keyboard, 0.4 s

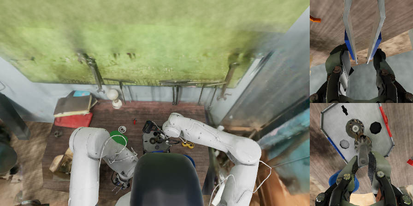R 58 1040 351, -24 97 9, 36 0 93, 18. L -167 1150 95, -24 93 -27, 72 -2 -69, 38. Camera 1211, 2 87 49, 100 -2 0

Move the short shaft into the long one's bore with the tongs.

R> x18 L> a5 f11 s6 k2 j1 x3
